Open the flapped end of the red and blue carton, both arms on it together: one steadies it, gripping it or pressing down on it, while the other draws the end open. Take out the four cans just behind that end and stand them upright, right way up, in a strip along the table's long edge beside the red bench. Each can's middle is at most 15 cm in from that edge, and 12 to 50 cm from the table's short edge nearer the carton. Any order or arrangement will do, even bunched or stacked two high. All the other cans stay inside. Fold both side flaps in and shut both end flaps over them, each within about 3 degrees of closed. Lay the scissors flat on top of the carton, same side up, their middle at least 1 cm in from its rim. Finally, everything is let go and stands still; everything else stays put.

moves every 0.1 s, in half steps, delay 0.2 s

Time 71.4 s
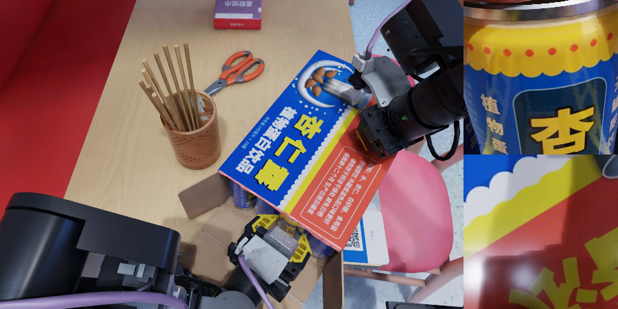C559 R550609322485594532592501540000 L519626292561512578579502438045

R500504500 L487498487500500500507
R500504500 L487498494
R500504500 L489496497
R500504500 L495494499
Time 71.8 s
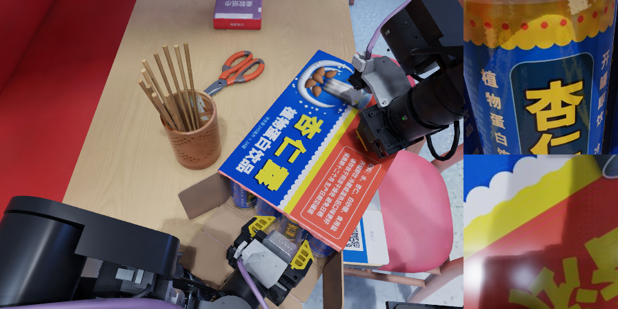C559 R550609322485594532592501540000 L518627291562512577578502437055

R500504500 L497492499
R500504500 L500494500
R500504500
R500504500
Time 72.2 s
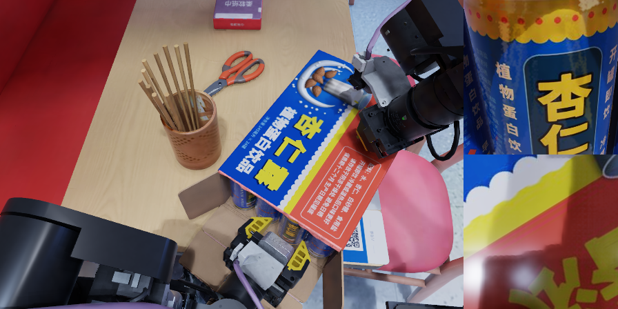C559 R550609322485594532592501540000 L517626290561512578579502438055

R500504500
R500504500
R500504500
R500504500
R500504500 L508500509
R500504500 L516500519500498500500
R500504500 L523500526
R500504500 L530500531500498500500
R500504500 L525504522
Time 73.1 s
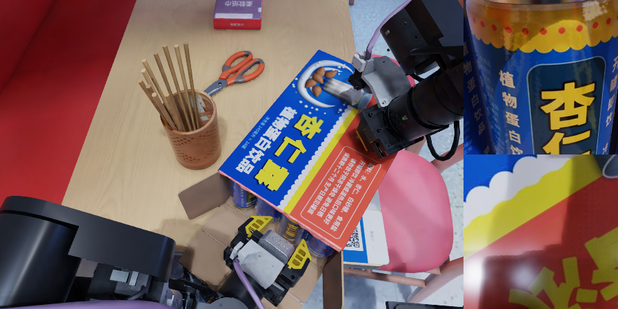C559 R550609322485594532592501540000 L517626291561512579579501439055

R500504500 L518508510
R500504500 L510512505501502506479
R500504500 L509510507501502506480
R500504500 L507510508501500506486
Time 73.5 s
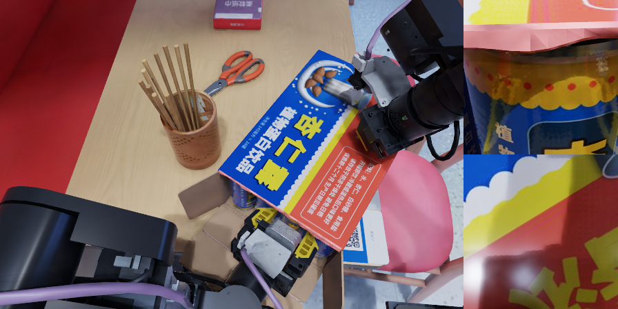C559 R550609322485594532592501540000 L520625294560511579580499440052

R500504500 L506510506501500506486
R500504500 L506510506500500504486
R500504500 L500510496
R500504500 L492510486500498504490
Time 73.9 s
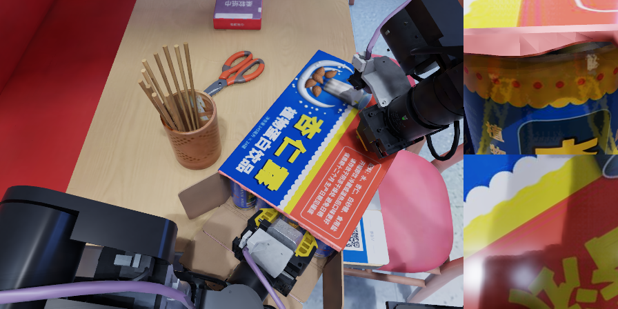C559 R550609322485594532592501540000 L520625294560511579580499440049

R500504500 L487510478
L480510475500496504490
R500504500 L478510476500494504490
R500504500 L482510483500496504490
R500504500 L487510487
R500504500 L488510488500500507514
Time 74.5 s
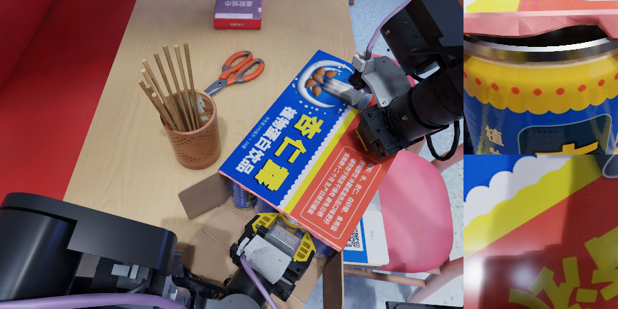C559 R550609322485594532592501540000 L519625292558510581581499442049

R500504500 L488510488500500507506
R500504500 L489510490501500506500
R500504500 L491500493
R500504500 L493496497
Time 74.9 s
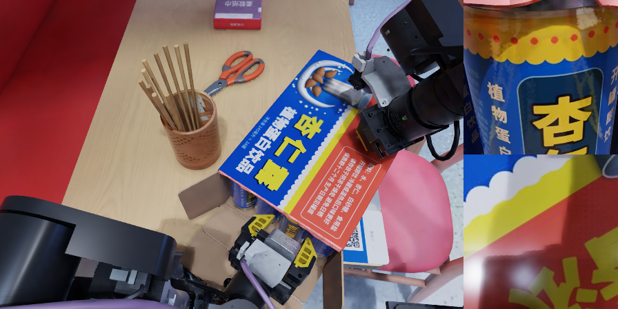C559 R550609322485594532592501540000 L518626291558512581581501442058

R500504500 L496496498
R500504500 L500496500
R500504500 L505494504
R500504500 L508496509
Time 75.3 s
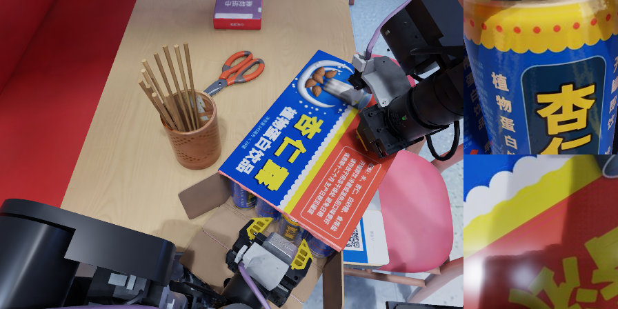C559 R550609322485594532592501540000 L517627291557512581581503442055

R500504500 L511496510
R500504500 L513496511
R500504500 L518496515
R500504500 L518496515
R500504500 L519498508
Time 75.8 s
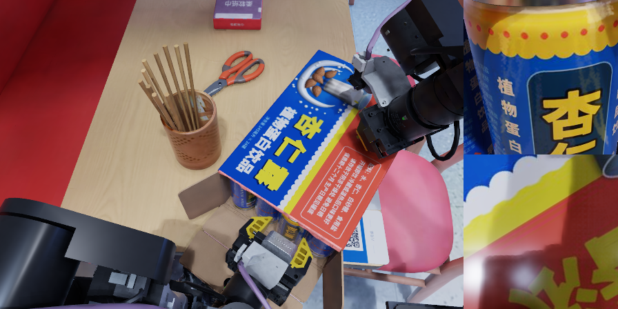C559 R550609322485594532592501540000 L517626291557512582582502443055

R500504500 L516500504
R500504500 L514500503500504500480
R500504500 L514500503500504500480
R500504500 L509502504500504500489
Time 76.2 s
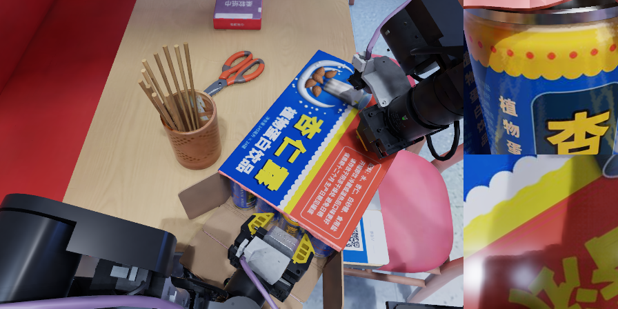C559 R550609322485594532592501540000 L518626292557512582582501443050

R500504500 L509502504500502500490
R500504500 L508502505500502500490
R500504500 L507502503500502500490
R500504500 L505502501
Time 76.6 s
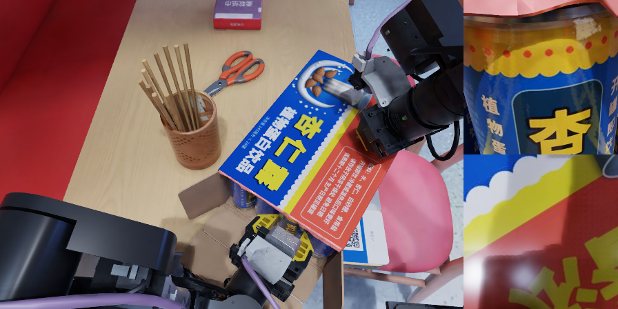C559 R550609322485594532592501540000 L519626293557512581581501442045

R500504500 L504502500
R500504500
R500504500
R500504500
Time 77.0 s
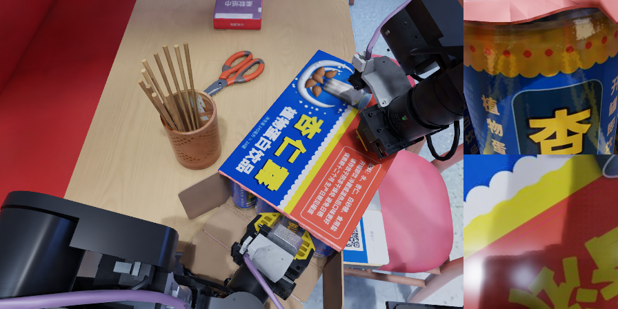C559 R550609322485594532592501540000 L519626293558512581581502442045

R500504500
R500504500
R500504500
R500504500 L496502493
L493500488
R500504500 L490500487
R500504500 L488500484
R500504500 L484500481
R500504500 L483500480
R500504500 L480500479
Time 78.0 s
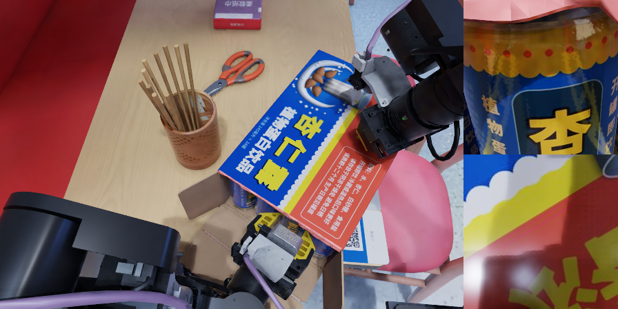C559 R550609322485594532592501540000 L519626293557511581582501442045

R500504500 L479500477
R500504500 L479498477
R500504500 L478498478499500503491
R500504500 L479498480499500503493
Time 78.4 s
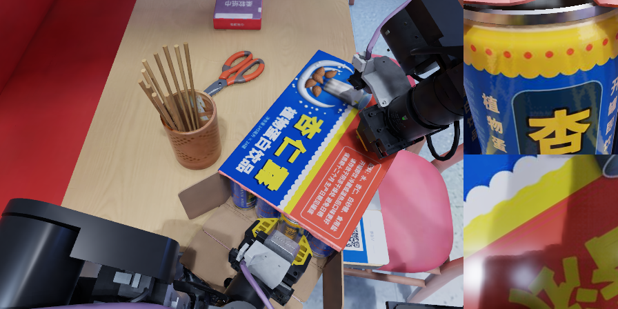C559 R550609322485594532592501540000 L518626291558511581582501442043

R500504500 L478496483
R500504500 L479492492
R500504500 L500500500500500500500
R500504500 L500500500
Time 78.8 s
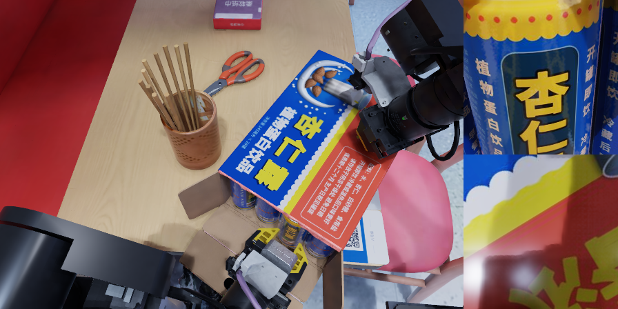C559 R550609322485594532592501540000 L517627288559512580580501440035

R500504500
R500504500 L496502498
R500504500 L495504499
R500504500 L495504499
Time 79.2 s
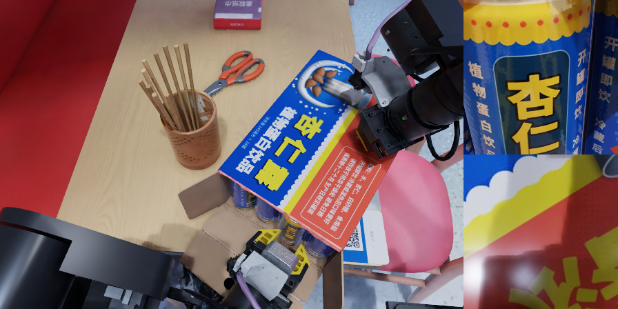C559 R550609322485594532592501540000 L518626287560512579580499440035

R500504500 L495504499
R500504500 L495502499
R500504500 L495502499
L496502500
R500504500 L496502500
R500504500 L496500500
R500504500
hold
R500504500
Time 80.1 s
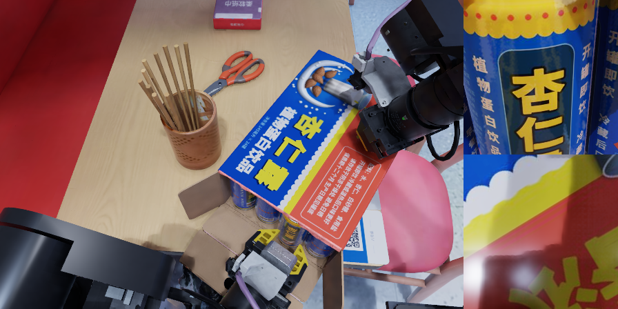C559 R550609322485594532592501540000 L518627287560512579580500440035

R500504500
R500504500 L475504482501502509492
R500504500 L454510462501506518492
R500504500 L440510450502508522495
R500504500 L448510456494506517491
R500504500 L452518471487504517492
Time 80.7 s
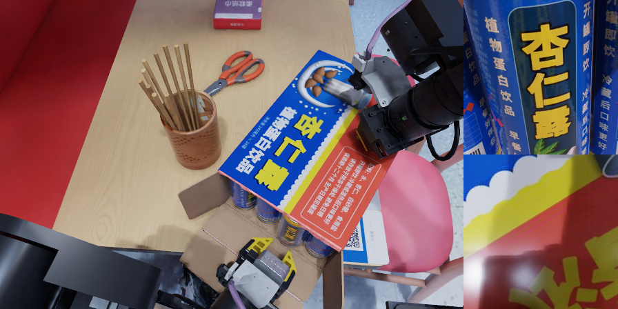C559 R550609322485594532592501540000 L513628283561515577578506437027

R500504500 L465526488475498517487
R500504500 L474532499466496518491
R500504500 L488538507459492520491
R500504500 L498540508452488522500
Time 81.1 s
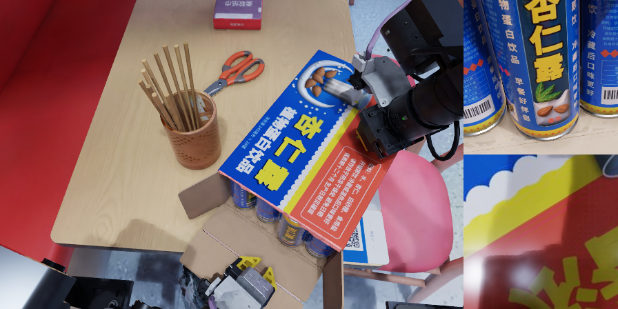C559 R550609322485594532592501540000 L507628278563524574575506434013

L498542513455484530493
R500504500 L493544511457482537500
R500504500 L488548507467488531500
L483552506478492525500
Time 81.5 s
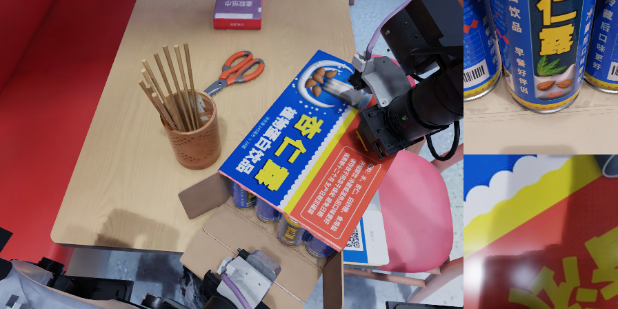C559 R550609322485594532592501540000 L509632279556544571579499438000

L481556504485496518500
R500504500 L489556504489498513500
L495538503492498507500
R500504500 L499522503492498502500
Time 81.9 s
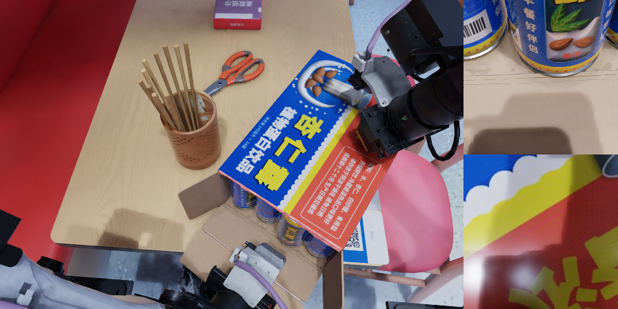C559 R550609322485594532592501540000 L508638280548556568581502441000

L498486501502498496500
R500504500 L498456501511498491500
R500504500 L505442504520502479514
R500504500 L513434511530504468513
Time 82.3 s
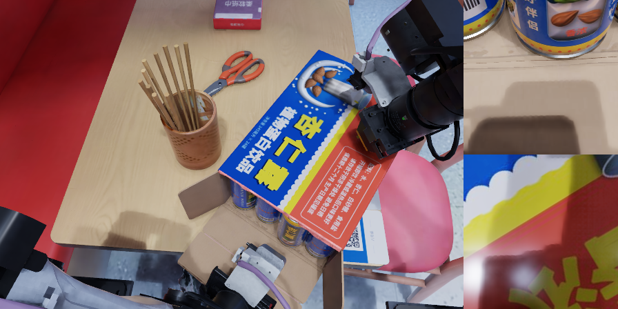C559 R550609322485594532592501540000 L507641280546558567581503441000

R500504500 L518438517540504469527
R500504500 L526438517547504469517
R500504500 L531440516548498471526
R500504500 L527444514547494474517
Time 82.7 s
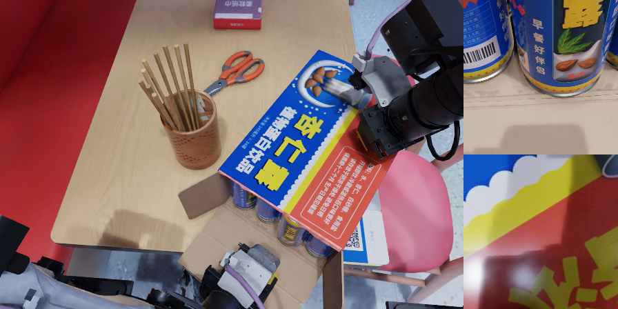C559 R550609322485594532592501540000 L508635281554544572579502439025

R500504500 L522442513535492469525
R500504500 L516442511528490465517
R500504500 L510450508516492469509
R500504500 L507460503509494476500
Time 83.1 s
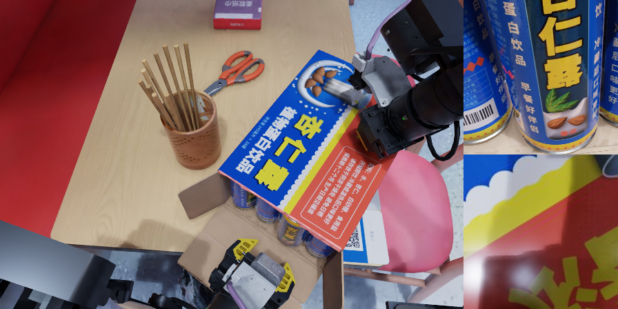C559 R550609322485594532592501540000 L511631283558523579579508440057

R500504500 L504468502502496485500
R500504500 L503478501501496490500
R500504500 L500488500
R500504500 L502490499
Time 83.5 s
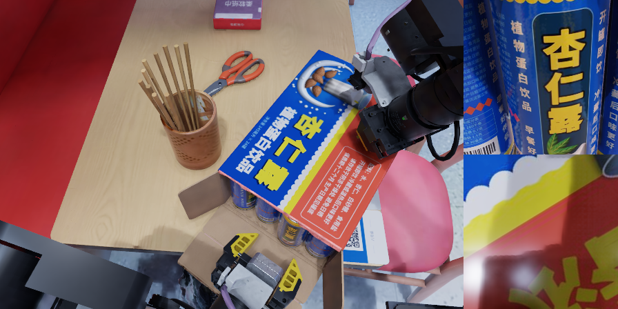C559 R550609322485594532592501540000 L512627284557513581581503442062

R500504500 L502492499
R500504500 L503494498
R500504500 L503496498
R500504500 L503496498
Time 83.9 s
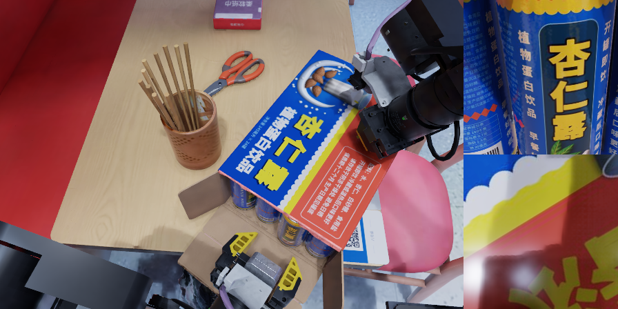C559 R550609322485594532592501540000 L512626284557512582582502443062

R500504500 L503498498
R500504500
R500504500
R500504500
R500504500
R500504500
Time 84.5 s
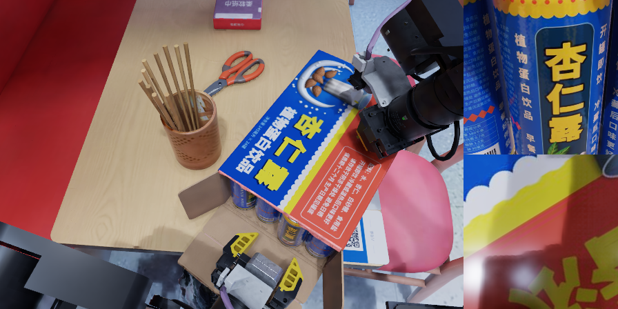C559 R550609322485594532592501540000 L512626284557512582582502443062

R500504500 L508498509
R500504500 L516498519
R500504500 L524498525500502500500
R500504500 L527500530
R500504500 L528506527
R500504500 L526510524499508503500
R500504500 L523514519500508504500
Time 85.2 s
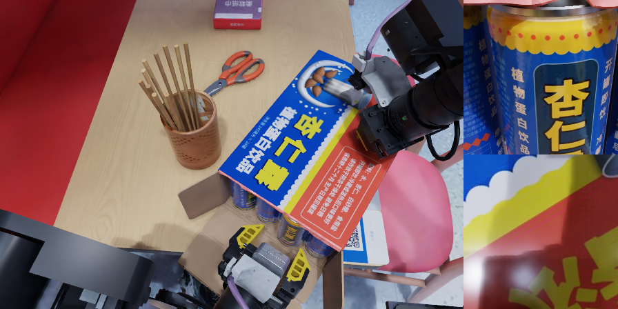C559 R550609322485594532592501540000 L515624287556511582583500444062

R500504500 L519516516500508504500
R500504500 L518516515500506504500
R500504500 L516516516500506504500
R500504500 L512514512500504504500
